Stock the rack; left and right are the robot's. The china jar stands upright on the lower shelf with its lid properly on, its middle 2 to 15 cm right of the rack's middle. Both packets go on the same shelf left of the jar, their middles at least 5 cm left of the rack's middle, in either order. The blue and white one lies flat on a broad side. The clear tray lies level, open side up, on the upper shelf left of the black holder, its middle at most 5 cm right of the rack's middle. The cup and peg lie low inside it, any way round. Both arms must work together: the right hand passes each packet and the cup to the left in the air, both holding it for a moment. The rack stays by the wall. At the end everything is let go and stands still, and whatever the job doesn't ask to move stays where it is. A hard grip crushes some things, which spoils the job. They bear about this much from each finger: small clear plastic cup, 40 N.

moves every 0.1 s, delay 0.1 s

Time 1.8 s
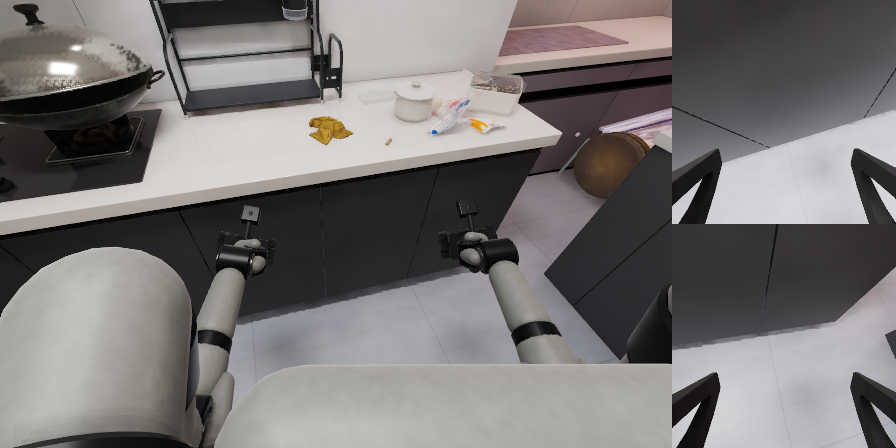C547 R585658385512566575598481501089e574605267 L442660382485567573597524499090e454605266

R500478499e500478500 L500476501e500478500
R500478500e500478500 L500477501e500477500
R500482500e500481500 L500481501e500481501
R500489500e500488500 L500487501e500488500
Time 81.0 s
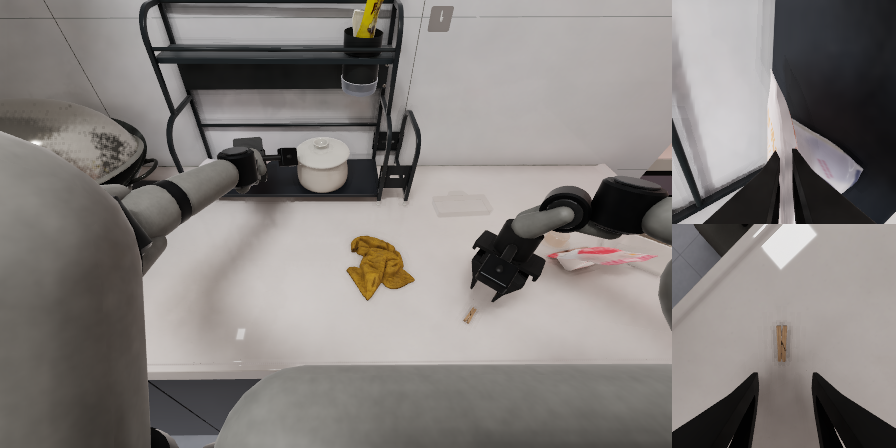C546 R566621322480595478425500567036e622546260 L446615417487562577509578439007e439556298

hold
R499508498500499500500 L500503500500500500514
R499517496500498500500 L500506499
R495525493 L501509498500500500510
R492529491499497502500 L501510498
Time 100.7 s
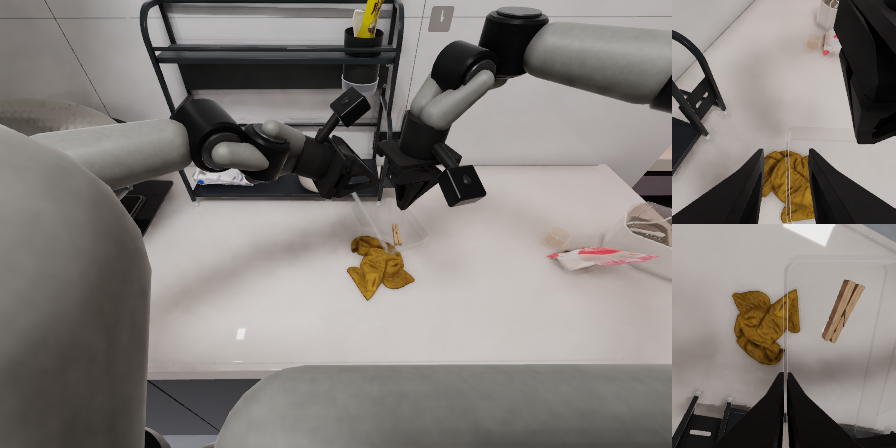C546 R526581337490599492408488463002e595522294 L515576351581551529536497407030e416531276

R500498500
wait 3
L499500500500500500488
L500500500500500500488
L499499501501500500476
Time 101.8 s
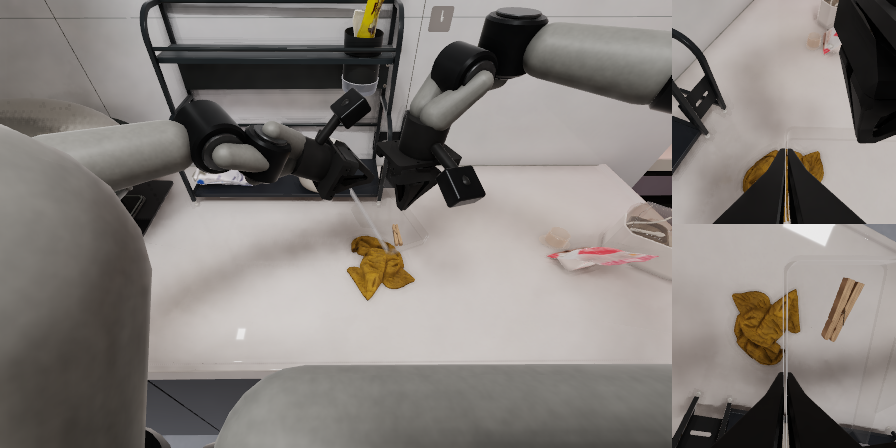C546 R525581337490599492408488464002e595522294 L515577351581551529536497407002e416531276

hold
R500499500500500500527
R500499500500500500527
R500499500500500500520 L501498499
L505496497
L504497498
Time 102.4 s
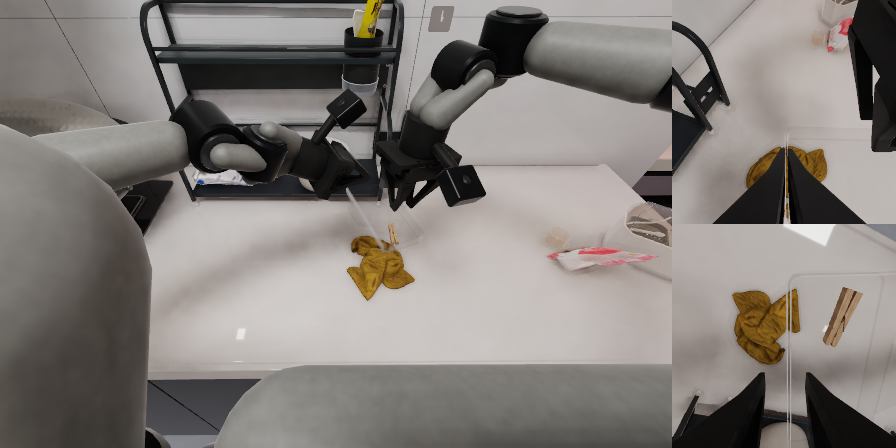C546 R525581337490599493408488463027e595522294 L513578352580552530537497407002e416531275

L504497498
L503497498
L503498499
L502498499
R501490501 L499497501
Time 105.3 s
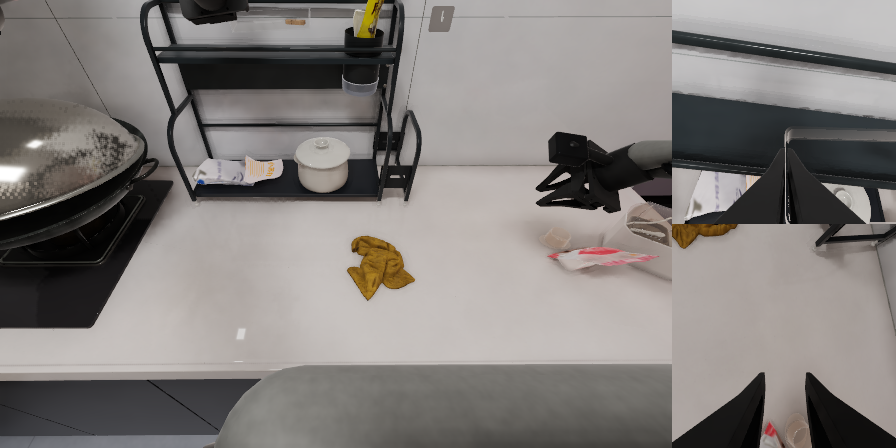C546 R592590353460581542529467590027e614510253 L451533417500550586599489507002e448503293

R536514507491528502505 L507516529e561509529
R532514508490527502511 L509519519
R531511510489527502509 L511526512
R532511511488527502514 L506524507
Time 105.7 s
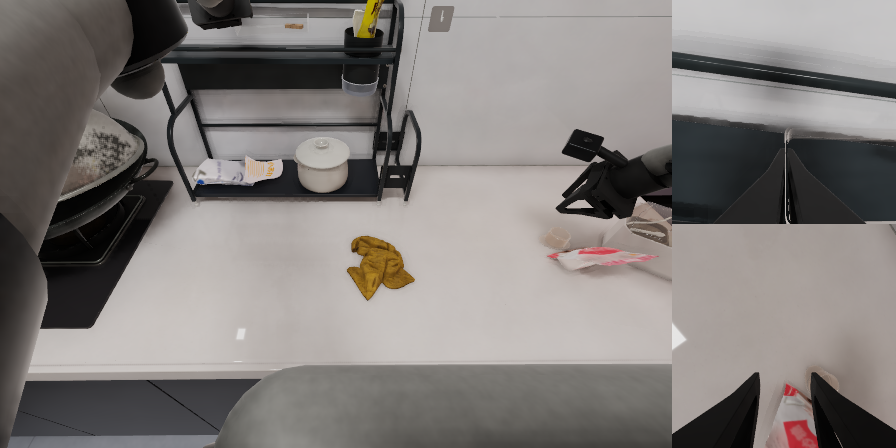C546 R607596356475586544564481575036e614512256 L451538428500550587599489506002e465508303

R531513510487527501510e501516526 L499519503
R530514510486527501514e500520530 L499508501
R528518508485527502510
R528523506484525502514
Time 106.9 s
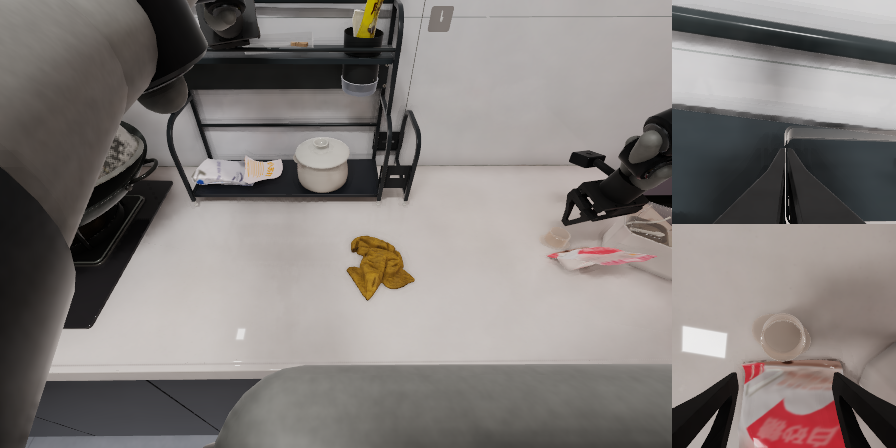C546 R631617365496598520598500519064e607532285 L452546429501551586599488506002e466511304

hold
hold
hold
hold
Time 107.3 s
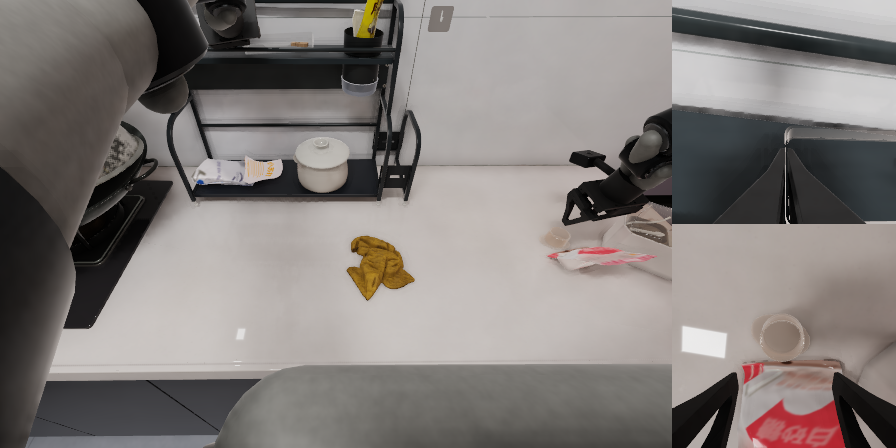C546 R631617365496598520598500519064e607532285 L452546429501551586599488506002e466511304

hold
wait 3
R498509501499500500500 L500499501500500500506
R497520502497500500500 L500498502
R494528502496500500500 L500499503499500500519
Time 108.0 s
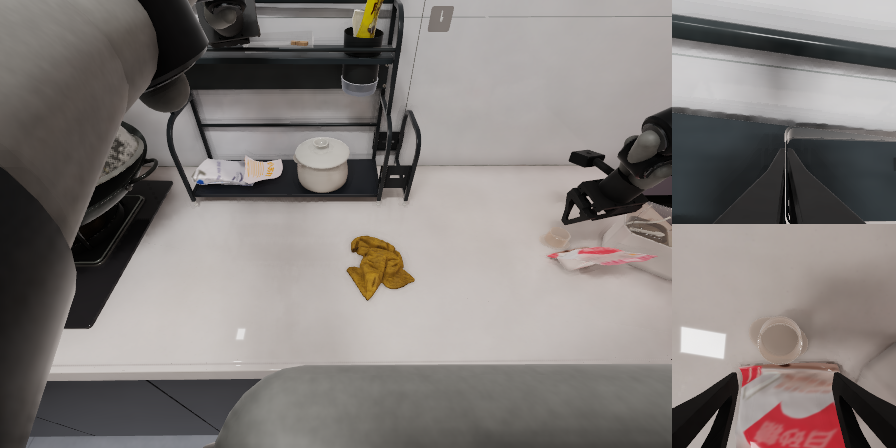C546 R631618366497598520598499519064e606533286 L453544429502550586599488505002e466511305

R493530502496500500500 L494502502498499501519
R494525503 L491505500498499500513
R496522503 L492505498
R497518502 L494496497498503500500e496497499
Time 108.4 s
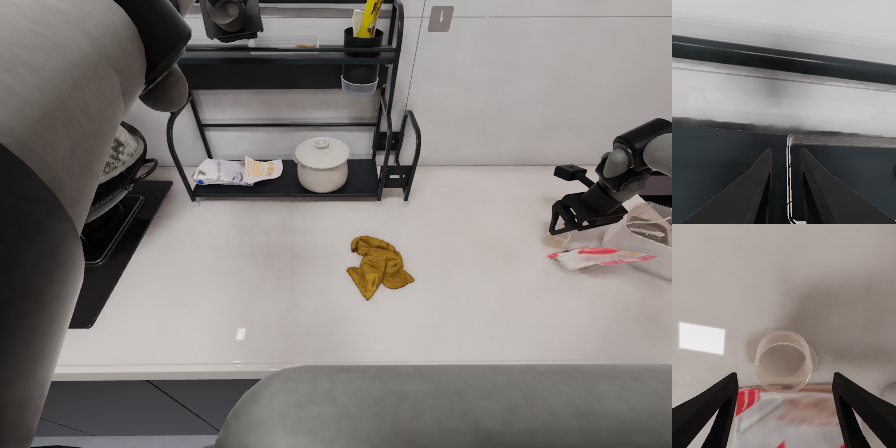C546 R630628367498599516598499518064e602539291 L453544430503551586599488504020e462512305

R498516500 L496488495498506500500e490496498
R498510500 L497481489497510500500
R498505500 L498476483496512500500
R499502500500500500495 L498470479499508501500
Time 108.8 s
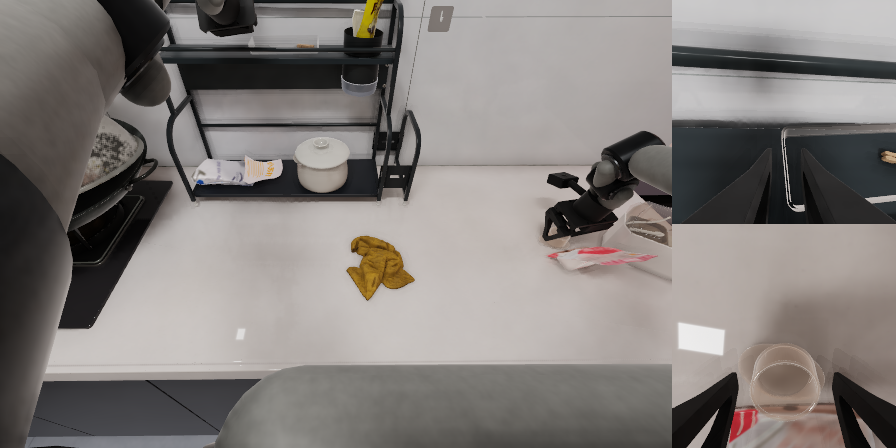C546 R630633368497599516598500519064e599543293 L454540427513554583599488493020e458510303

R499501500500500500495 L496484475500503501500
R500501499500500500492 L495488462500501500500e446488464
R500500499500500500492 L490489451
R500500499500500500492 L485489448500496501500
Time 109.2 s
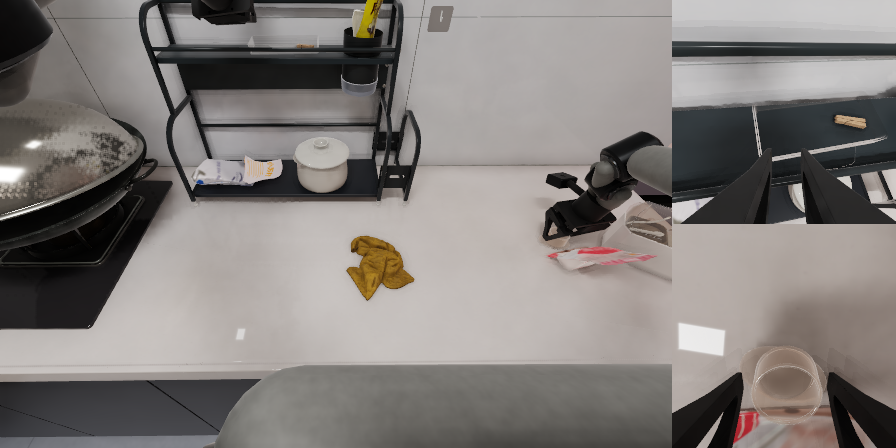C546 R629633368497599516598500519055e599543294 L459535415521556581598487484020e447505294

R501500498500500500492 L486489463500496502500
R500500499500500500492 L491490476
R501499500500500500492 L494495489
R501499500500500500492 L495500495
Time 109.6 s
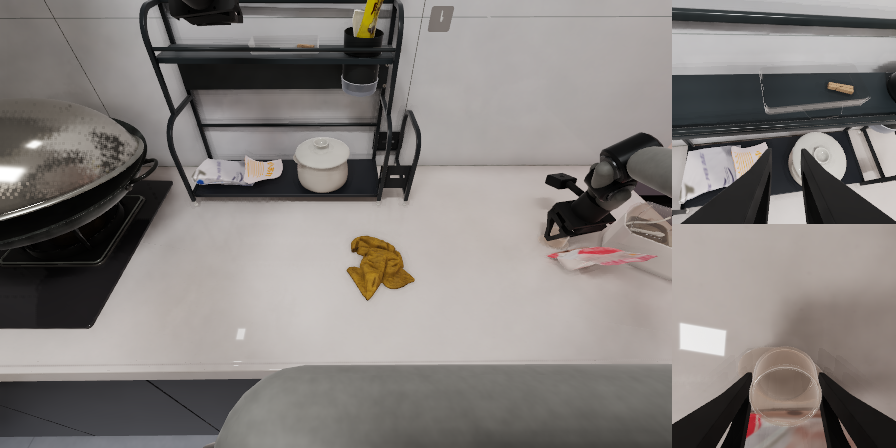C546 R629634368497599516598500519044e599543293 L457532402519556581598487486020e435501282

R500499500500500500495 L496500499
R501499499500500500495 L495500499
R500499499500500500506 L495500499
L496500500
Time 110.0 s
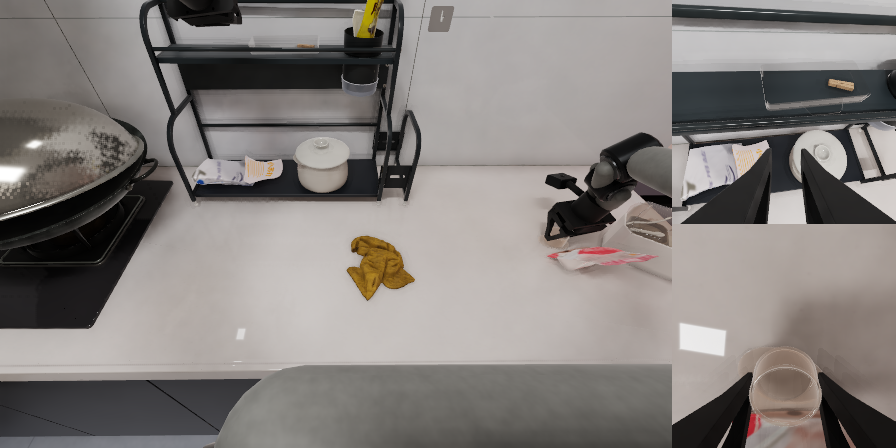C546 R629634368497599516598500519043e599543293 L456532401518556581598488487020e434501281

hold
hold
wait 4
R498491499 L504503496502503498500
R496483497 L508508491504506496500
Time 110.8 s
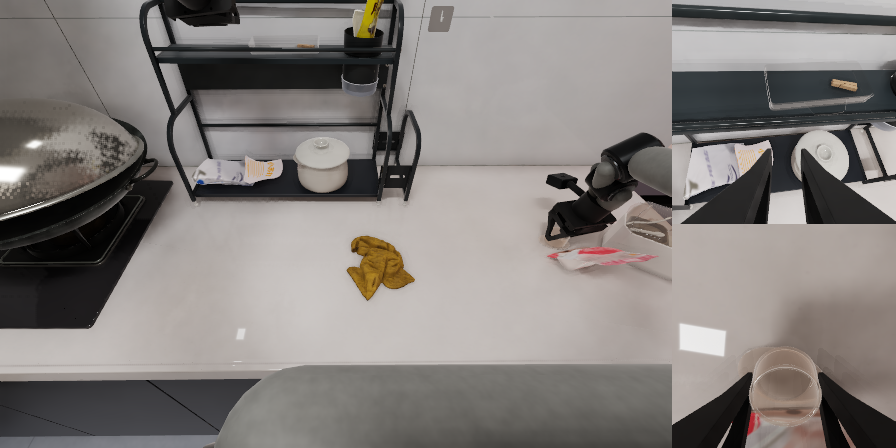C546 R629634368496599517598500519043e600542293 L456531401518555582598488487020e433501280

R488470496499500503500 L515520480506513492520
R483458496500501505500 L518530473508517489520
R468461497499501513500 L519536467510520487527
R457469496498502519500 L519536466511521487517
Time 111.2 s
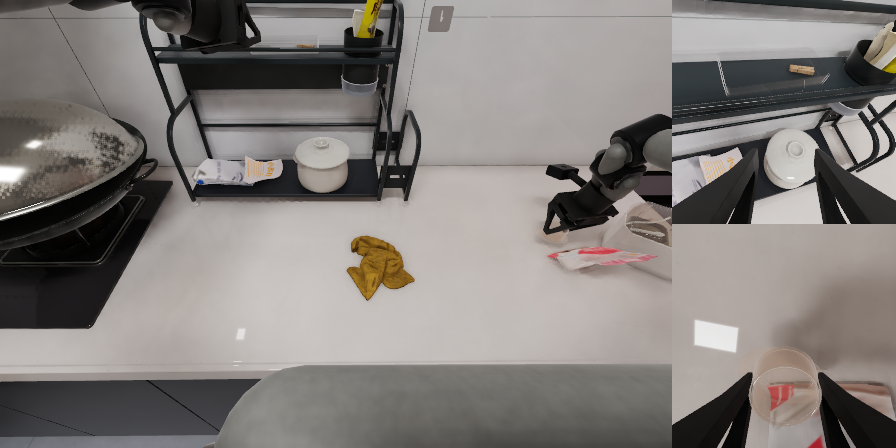C546 R621624366489598515598508519043e604537289 L464538394540542581592479466042e426503272

R448477495496502524500 L518536465511521487524
R445479495496501526500 L518535465511521486516
R445478497497501527500 L517536465511522486509
R444475498498502527500 L516538465510522487500
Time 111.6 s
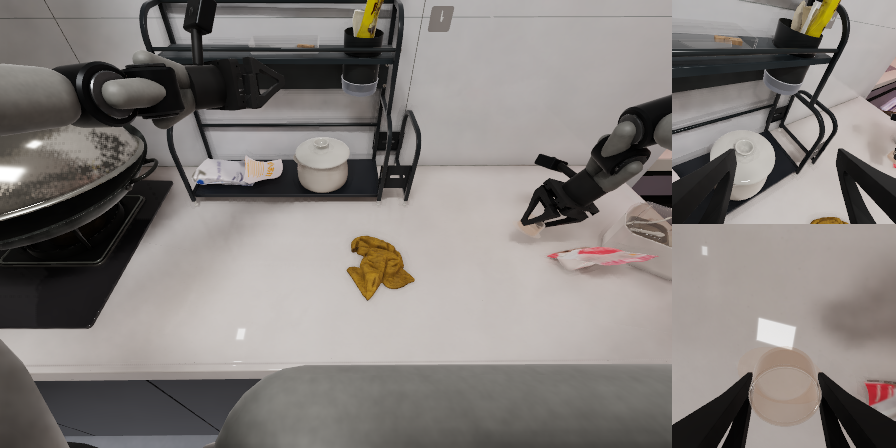C546 R601616362458590510590540515043e605533287 L473551380569518570572472436069e419511266

R446476497497502527500 L514540464510522487500
R446478495496502527500 L513539465511523486500
R446479496495501527500 L512539467511522487500
R445478497496501528500 L518536469510522487500
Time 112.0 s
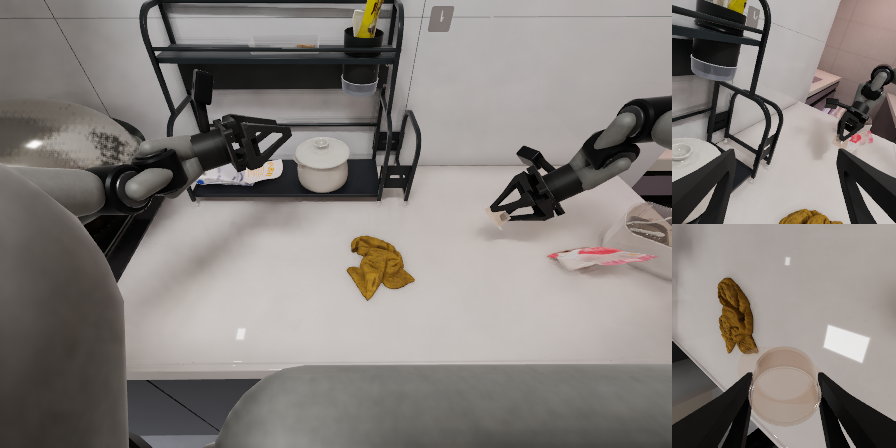C546 R579607361428569508570571510043e606535287 L478566367588494547544474414069e417522270

R446476500497501528500e500516502 L529517484507515491500
R447478499496501528500 L536504498504507495500
R447478500496501528500 L530494504503503498500e504511510
R448477500495501528500 L518492503502502499500e501507505
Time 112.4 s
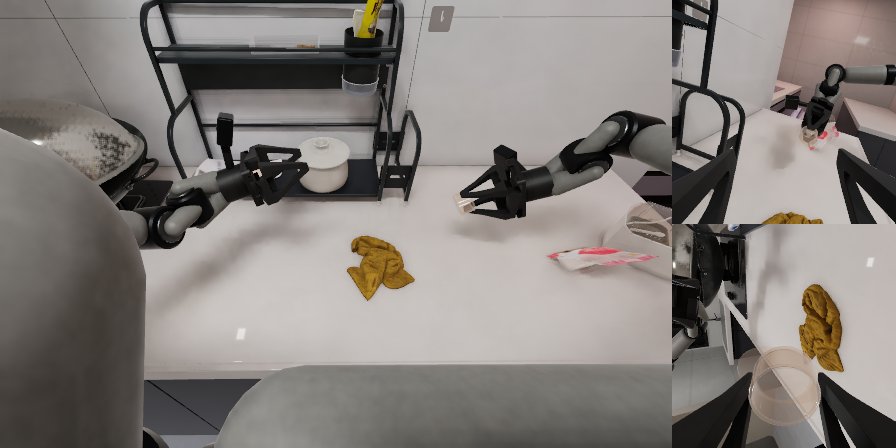C546 R559599360408538507538592504043e605540288 L487573361593482530526478406069e418534276

R449475502496501529500 L506496502
R450474504497501530500 L502502499
R452475505497501530500 L501502499
R453473507496501531500
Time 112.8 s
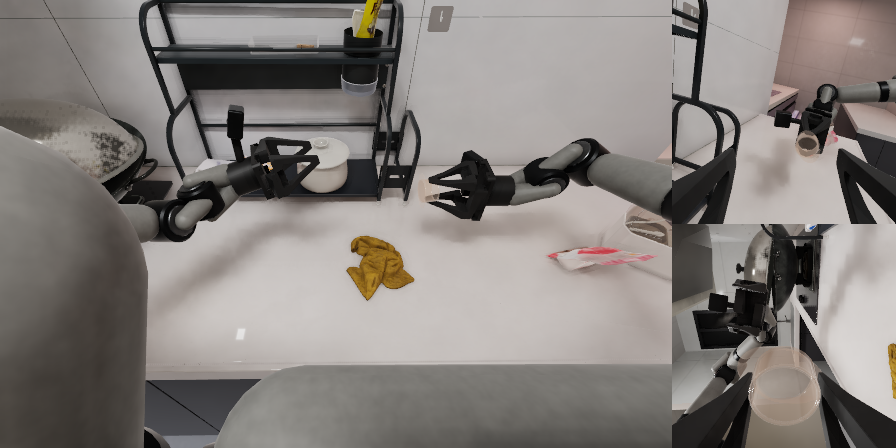C546 R540590361400500508500600497043e602549290 L490571362594480529525479405069e418535277

R455472508496502531500
R456473509496502531500
R457474508496502531500
R457473509496502532500
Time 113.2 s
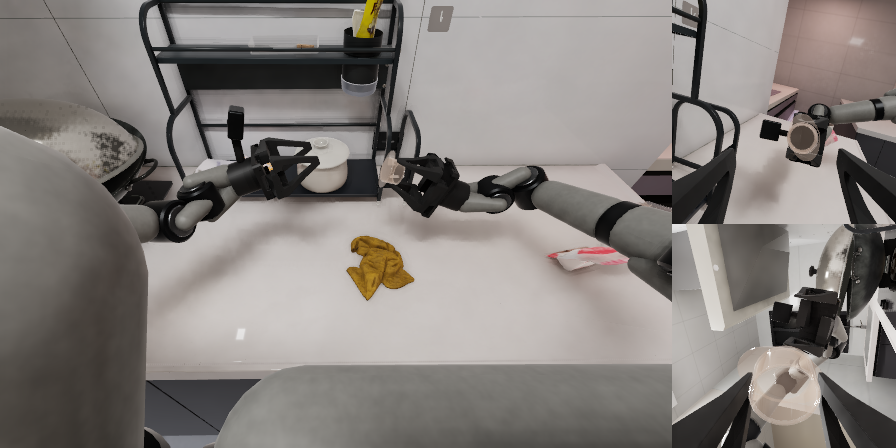C546 R523580363409461511460591491043e594560293 L490571362594480529525479405069e418535277

R461475508497502528500
R466477508497502524500
R478483507498502517500
R486488506499501512500
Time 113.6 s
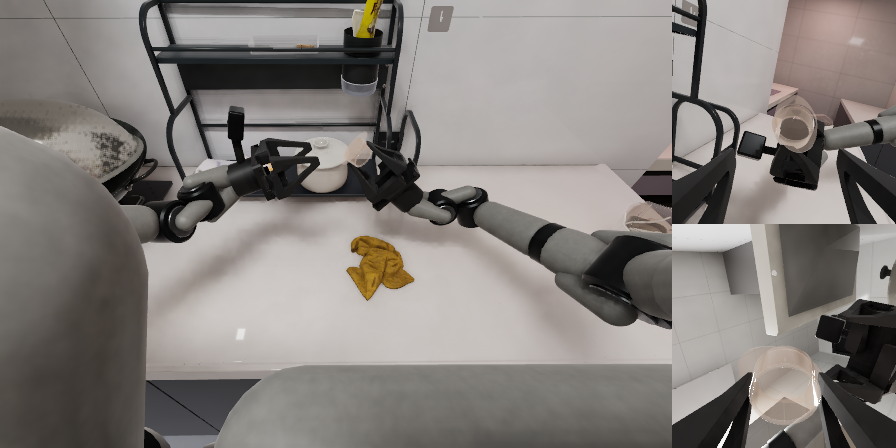C546 R508572365428433515431571488043e583570296 L490572362594481529525479406069e418535277

R496493505500501506500
R499497503
R500497501
R501497501
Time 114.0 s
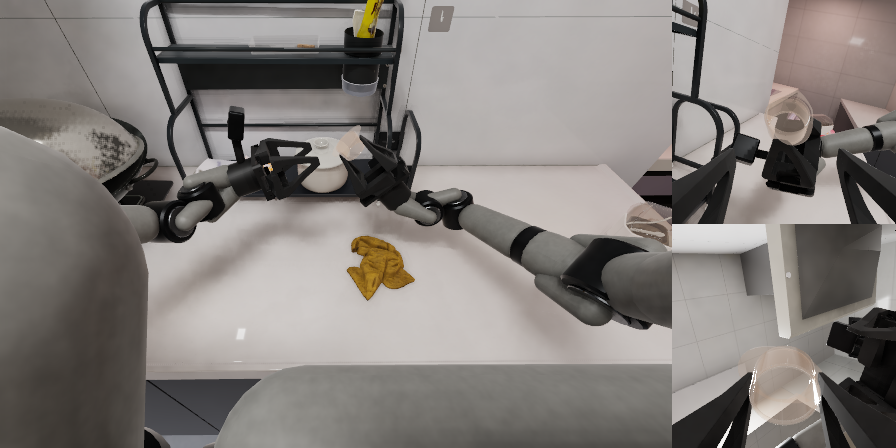C546 R506570366433428516426566488043e579572297 L490572362594481529525479406069e418535277

R501497501
R501498501
R501497501
R500498501
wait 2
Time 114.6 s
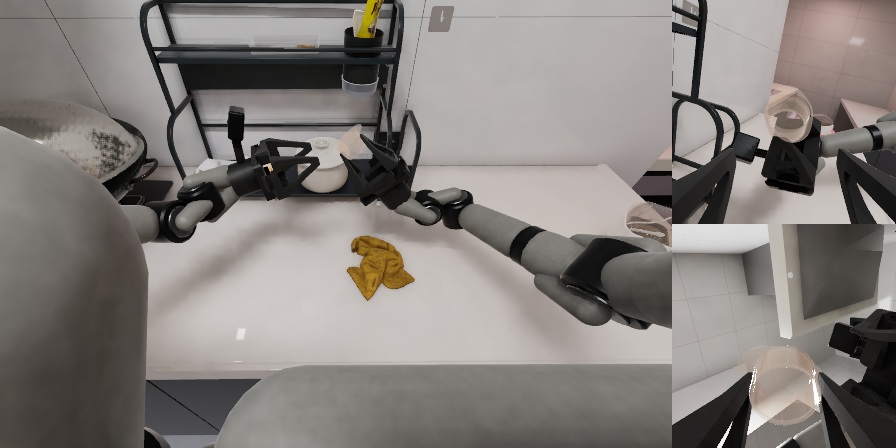C546 R506570366433427516425566489043e579572297 L490572362594481529525479406069e418536277

hold
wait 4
L509495502501500500500
L517492505502499501500
L523490506
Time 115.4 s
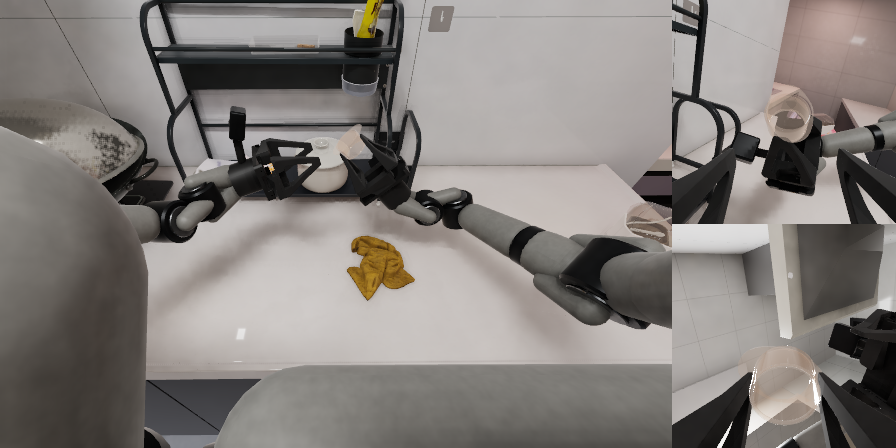C546 R506570367433427516425566489043e579572297 L492572363594481530526479406069e419536278

L525488505503500500500
L523492505
L521494505
L516495504
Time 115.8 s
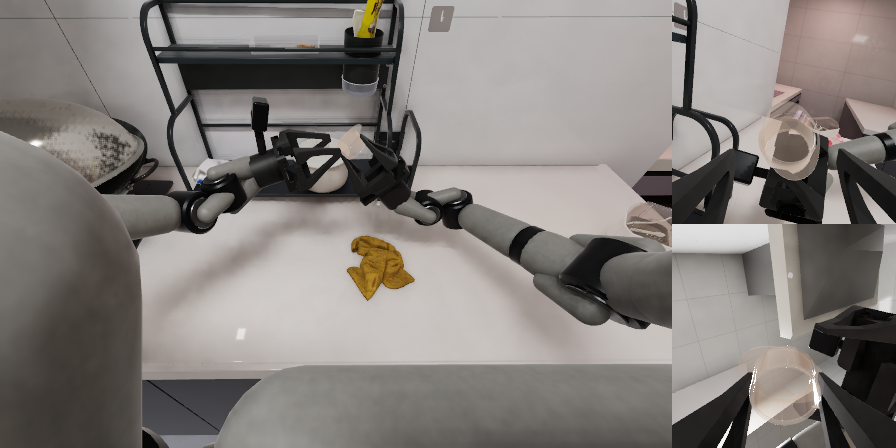C546 R506570367433427516425566489043e579572297 L500569365593481530526482405069e421536281

L514495503
L509497503
L507498502
L503499501500500501495
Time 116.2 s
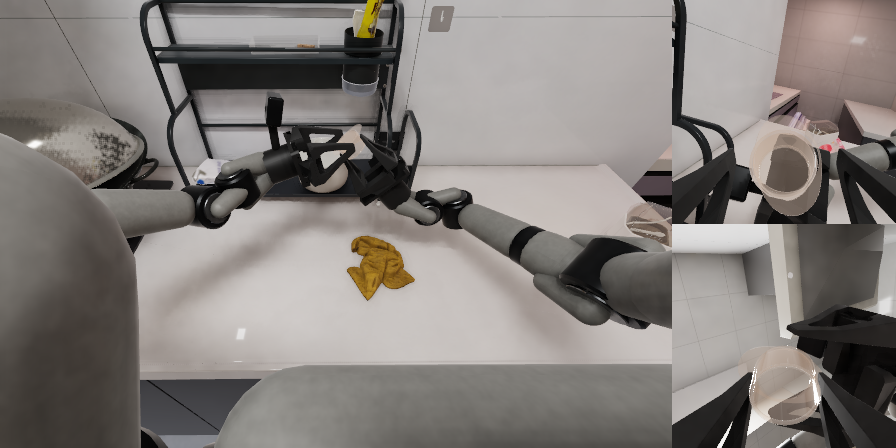C546 R506570367433427516425566489043e579572297 L505568366594480529526482405069e422537283

L501499501500500501495
L500499501500499500492
L500499501500499500492
L500499500500500500492
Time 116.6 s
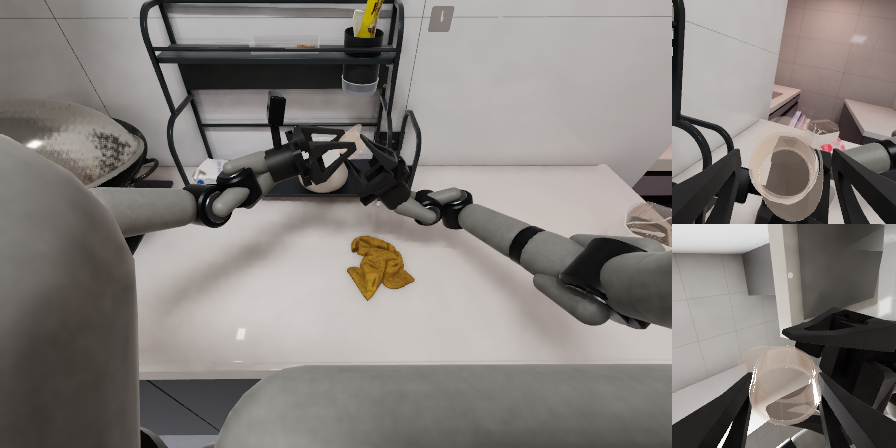C546 R506570367433427516425566489043e579572297 L505568366594481529526482405060e423537283

L500499500500500500492
L501499500500500500492
L500498500500500500492
L500499500500500500492
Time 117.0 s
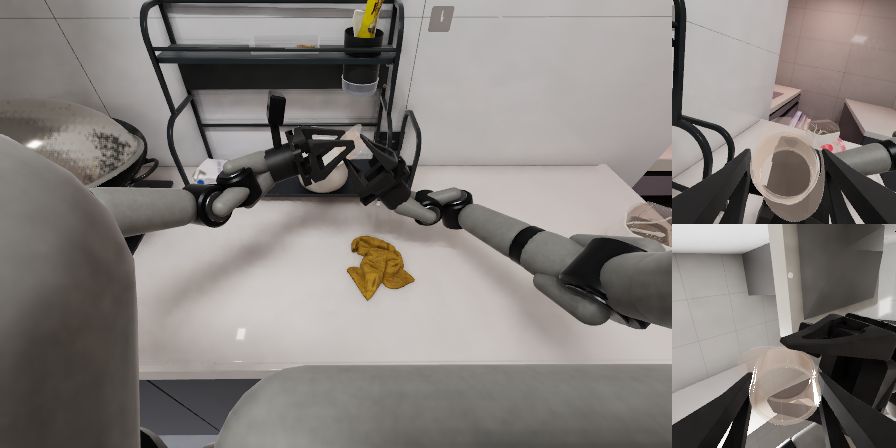C546 R506570367434427516425566489043e579572297 L505568367594481530526482405046e423537283

L501499499500500500492
L501499499500500500495
L500500500499500500495
L500500500499500500506
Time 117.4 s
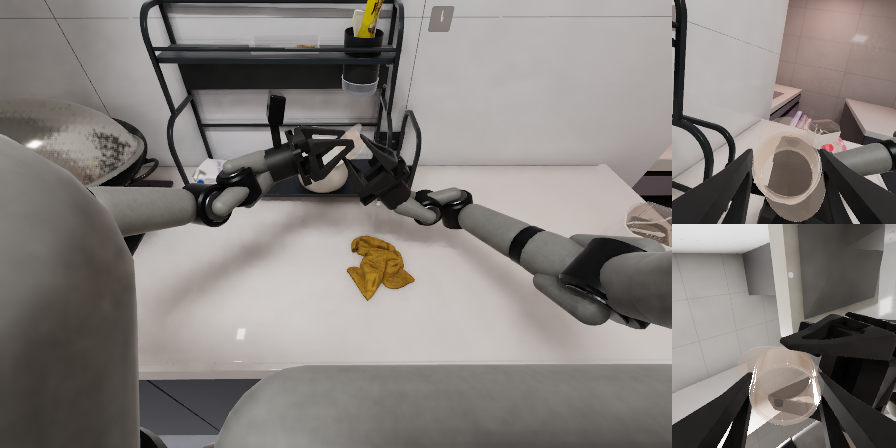C546 R506570366434427516425565489043e579572297 L505567367594481530526482405045e423537283

hold
R500500500500500499518
R500499500500500499518
R500499499500500500512
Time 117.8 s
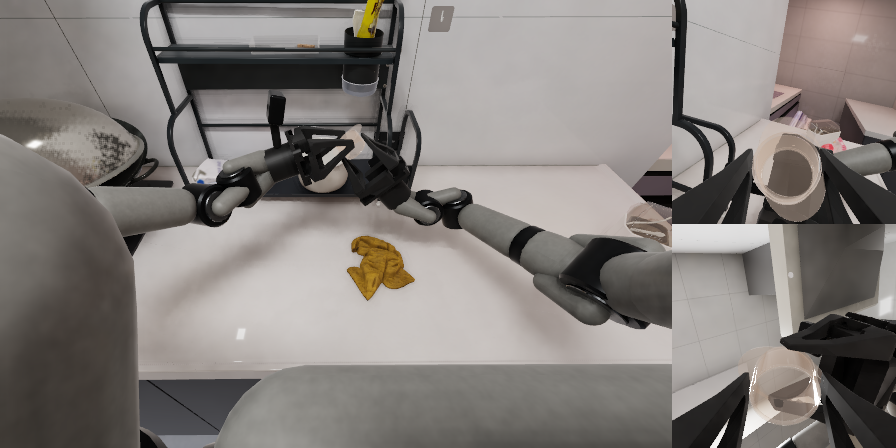C546 R506570366434427516425566489053e579572297 L505568367594481530526482405045e423537283

hold
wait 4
R505505499 L498498501500499501500
R511511497 L497497503
R521517495501502494500 L492490509498494504500
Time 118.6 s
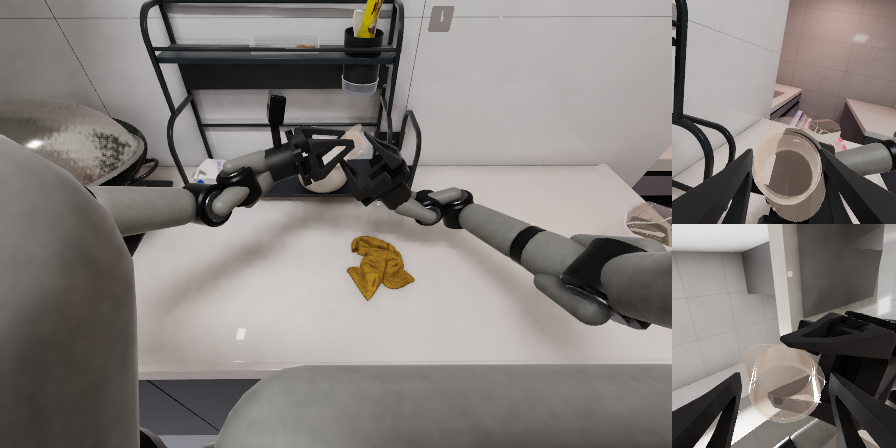C546 R507570366433427516425566489059e580572297 L505567367594481530527482405045e423536283

R528521493502504487500 L485484515496489507500
R531515492505507478500 L476472523495484510500
R528507492507508474500 L471467529493481512500
R528502492508508471500 L468464531492480514500
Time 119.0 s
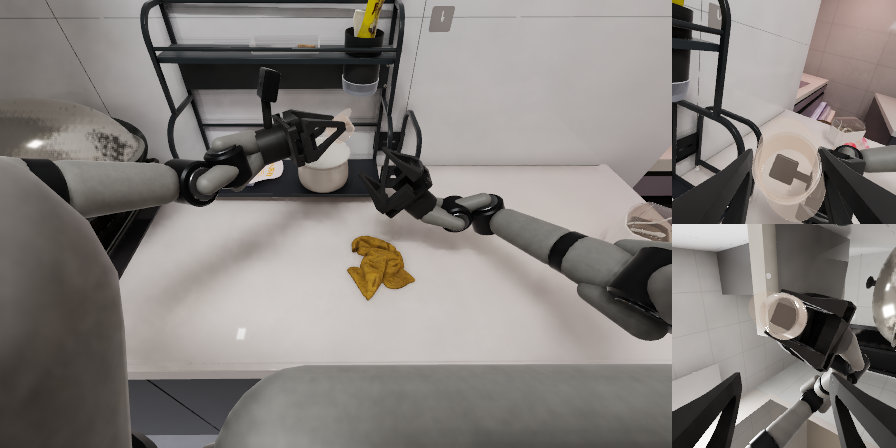C546 R516577363421441518440580497059e592568291 L499562374588494546544478413045e422527280

R530500494509509470500 L469462530493479514500
R530502492509509470500e538460473 L471462528493478513500
R530503492508509470500e532460472 L473463526493478513500
R531502493508509472500 L475462525494478513500
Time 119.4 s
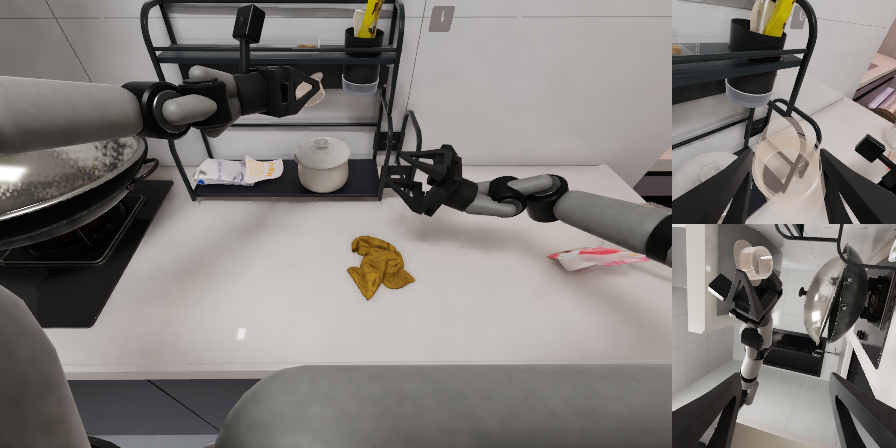C546 R526578360406476523478597513059e608552282 L487551385569518570572478434045e422513275

R532502493509510472500 L477460524494477512500e509482503
R532502492509510472500 L480463522494476511500e513484509
R531503491509509472500 L482467520493475511500
R533503492510510473500 L484473521494477511500
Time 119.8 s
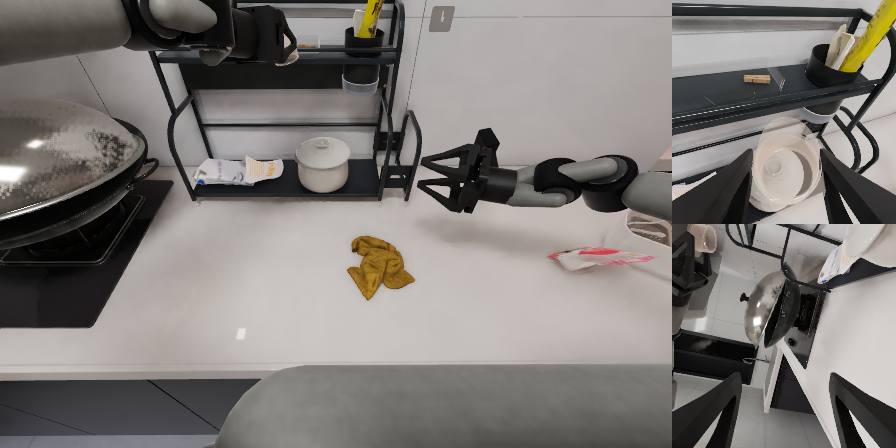C546 R538579357407508535518595525059e616536270 L476538394536537586593488466045e427505276

R533502492511511473500 L489472523495481509500
R535502491511511474500 L492480527496485507500
R536502492512511474500 L494483530498489507500e550478519
R536502492512512474506 L503489535500495504500
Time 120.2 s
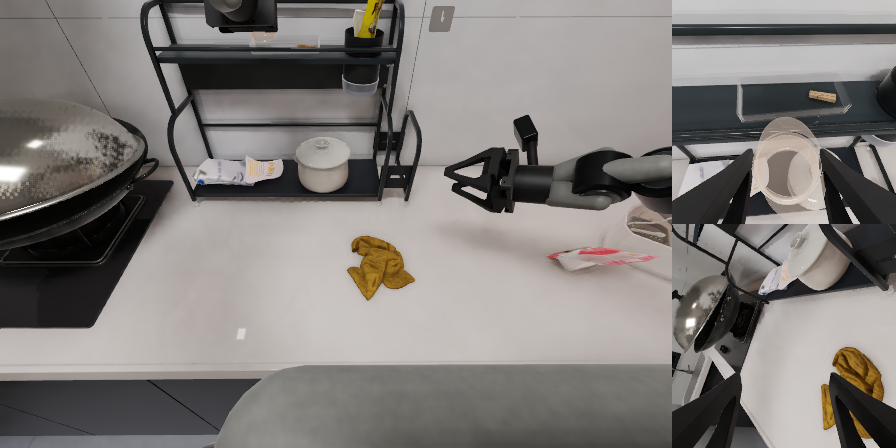C546 R550581354421534552555577533059e618521259 L467531404507547588600498493045e441498283

R535501491513512474506 L504501537500498502500
R535501491513512475506 L503511537
R537501492514512475500 L502515535
R536501491514512475500 L504511525
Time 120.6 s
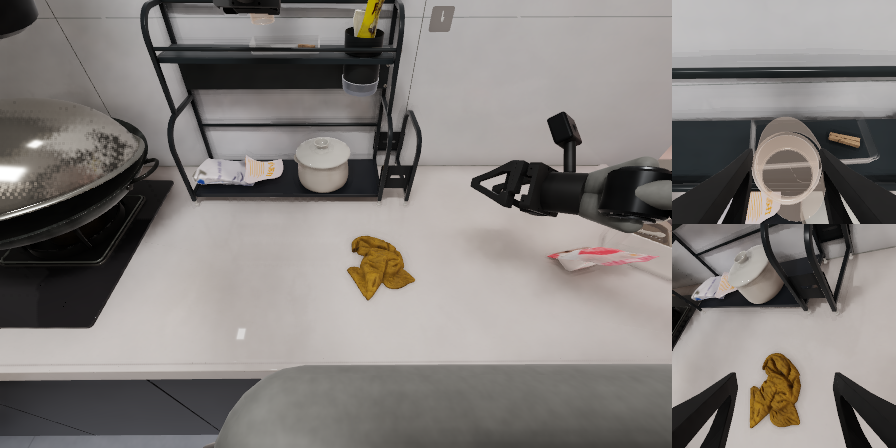C546 R564582351447546571583545532066e617512249 L465530418501546589600501499045e454500293

R535501491513512475500 L507507517
R531502491511510479500 L507504509e519502507
R527503492509509482500 L506501504e513499502
R518503494506506488500 L504500501
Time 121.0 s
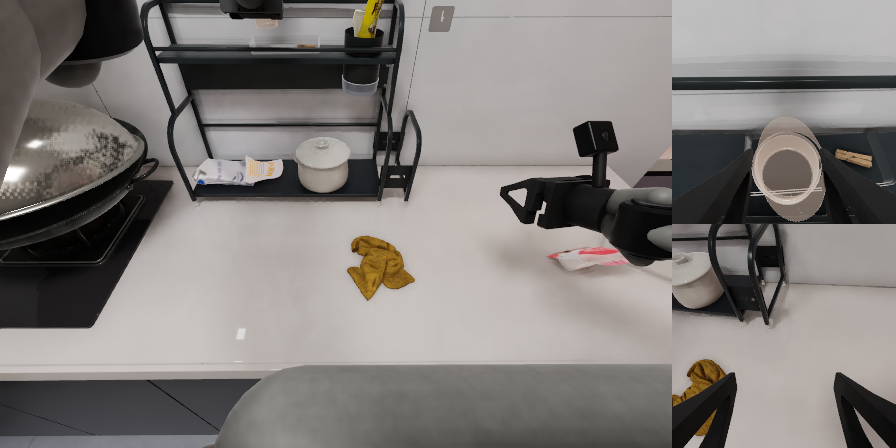C546 R578581348475544586597510523066e615509245 L465534424501548588600501498045e462503298

R509502495503503493500 L503495501
R504501498502501497500 L502496501
R501501498 L501497501
L501498501
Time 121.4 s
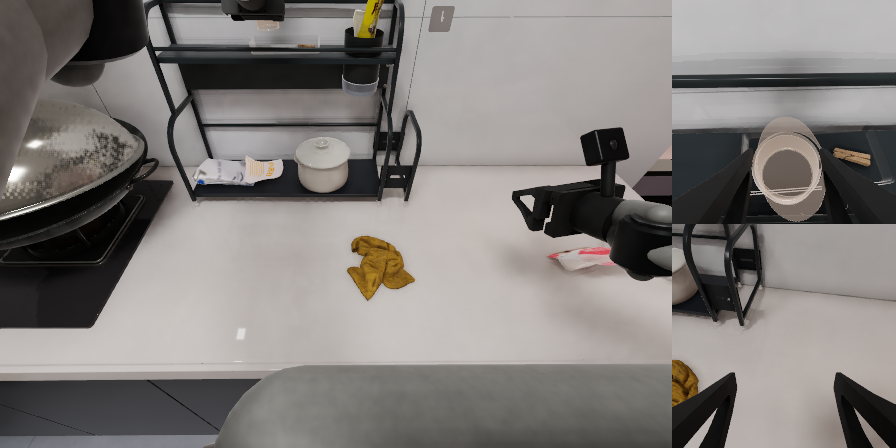C546 R582582347483542589598501519066e615509244 L466533424502548588600501498045e463503298

hold
hold
hold
hold
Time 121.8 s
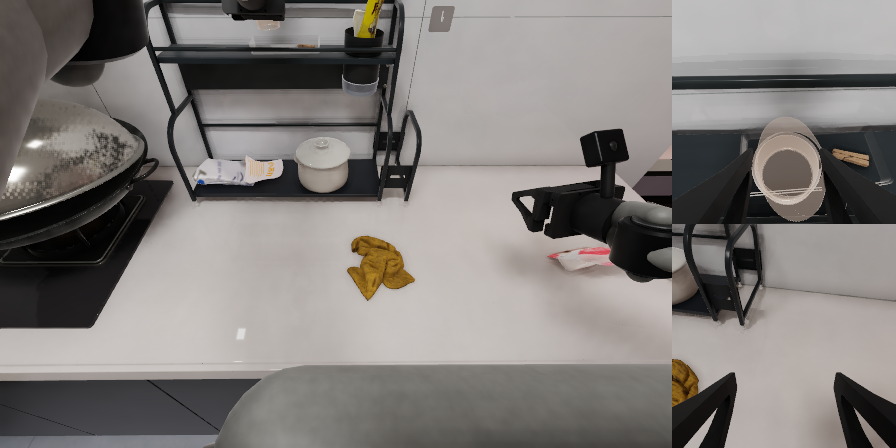C546 R582582347483542589598501519066e615509244 L466533424502548588600501497045e463503298

hold
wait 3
L499503506
L499507511
L501516514
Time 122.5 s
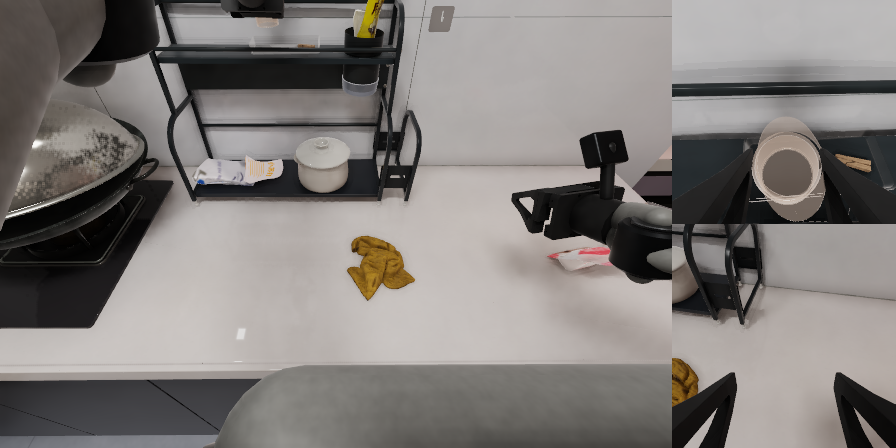C546 R582582347483542589598500519066e615509244 L465532426502546589600501498045e466504299

L505526514
L506527508497501499500
L507527501497501499500
L503518499
